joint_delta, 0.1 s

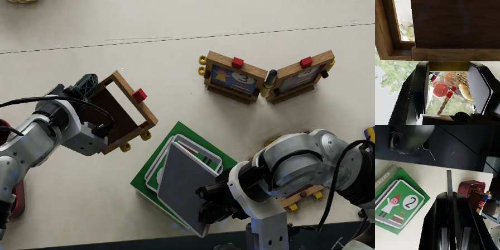R joints -86 -60 43 -21 35 -31 87, 152 -15 264, -28 56 -78, -22 76 62, 4. L joints -56 75 -37 3 37 -28 -34, 388 167 173, 71 -32 -62, -19 76 -62, 37. Camera 85 14 946, 28 -2 -96, -6 -100 0

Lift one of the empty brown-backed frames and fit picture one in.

R488495525505511492492496 L440477491528596376619463
